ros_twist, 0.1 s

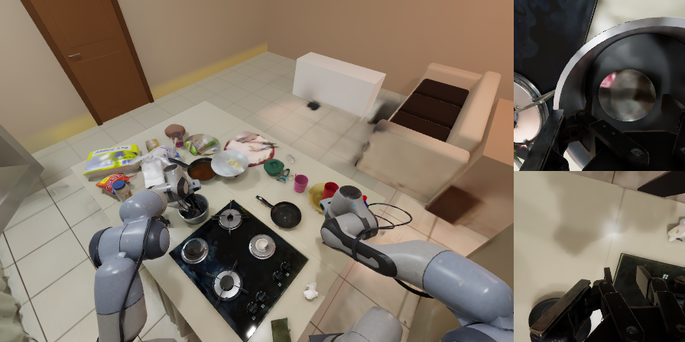R 393 -343 206, 0 0 -100, -86 50 0, 35. L 682 292 35, -9 -18 -98, 42 89 -21, 81. Camera -42 -4 1139, 68 -4 -73, -6 -100 0

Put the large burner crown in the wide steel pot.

right_twist: {linear: {x: 0.000, y: 0.000, z: 0.000}, angular: {x: 0.00, y: 0.00, z: 0.00}}
right_gripper: {position: 0.035}
left_twist: {linear: {x: 0.007, y: 0.015, z: 0.076}, angular: {x: -0.01, y: -0.02, z: 0.01}}
left_gripper: {position: 0.081}
